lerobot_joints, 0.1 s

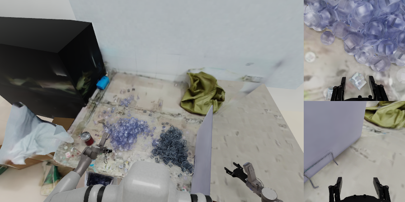R joints -55 44 62 -88 32 4 69, 263 -554 207, 73 39 -56, 48 -87 3, 70. L joints 14 60 9 -103 -54 50 0, 376 386 22, 41 -11 -90, -26 -96 0, 51. Camera -56 -20 1290, 62 4 -78, 8 -100 1
{"right_j1.pos": -55.0, "right_j2.pos": 43.7, "right_j3.pos": 61.8, "right_j4.pos": -88.3, "right_j5.pos": 32.4, "right_j6.pos": 3.8, "right_j7.pos": 69.4, "right_grip.pos": 100, "left_j1.pos": 14.5, "left_j2.pos": 59.8, "left_j3.pos": 9.4, "left_j4.pos": -102.6, "left_j5.pos": -54.3, "left_j6.pos": 49.8, "left_j7.pos": 0.4, "left_grip.pos": 72}

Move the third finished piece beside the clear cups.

{"right_j1.pos": -55.0, "right_j2.pos": 43.7, "right_j3.pos": 61.8, "right_j4.pos": -88.3, "right_j5.pos": 32.4, "right_j6.pos": 3.8, "right_j7.pos": 69.4, "right_grip.pos": 100, "left_j1.pos": 16.0, "left_j2.pos": 61.1, "left_j3.pos": 6.6, "left_j4.pos": -105.1, "left_j5.pos": -56.1, "left_j6.pos": 51.4, "left_j7.pos": 1.2, "left_grip.pos": 74}
